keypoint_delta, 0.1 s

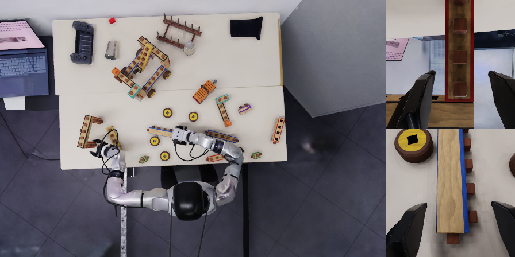R -90 1463 38, -70 70 15, 20 -1 98, 64. L -494 1404 -25, -84 50 21, -24 1 -97, 51. Camera 1505, 0 100 5, 100 0 0

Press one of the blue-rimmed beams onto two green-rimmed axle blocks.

R497501499502500505500501496 L500500500499500496501501505
